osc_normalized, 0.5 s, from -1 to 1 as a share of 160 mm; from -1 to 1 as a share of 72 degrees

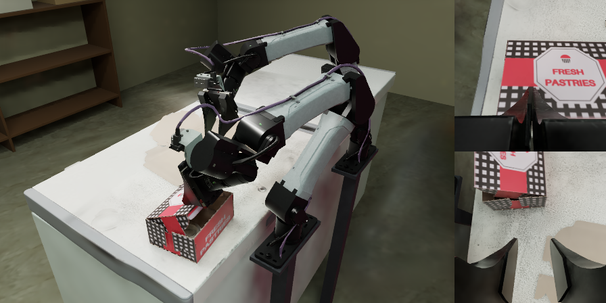R 276 169 182, -13 83 -54, 99 11 -7, 39. L 173 392 147, 85 13 -51, 16 -99 3, 0. Camera -284 844 651, 52 -68 -52, -80 -60 0

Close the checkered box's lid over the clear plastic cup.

[0.000, 0.000, 0.000, 0.000, 0.000, 0.000, 0.08, -0.046, 0.000, -0.167, -0.011, 0.002, 0.015, 1.00]
